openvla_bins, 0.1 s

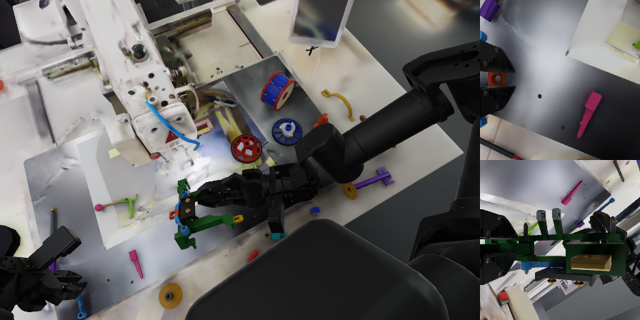R -96 86 644, -96 18 20, -27 -80 -54, 16. L -393 300 636, 7 40 91, 77 56 -31, 19. Camera 757, 0 -39 -92

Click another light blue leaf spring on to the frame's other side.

131 125 127 109 119 142 0 138 116 123 140 140 108 0
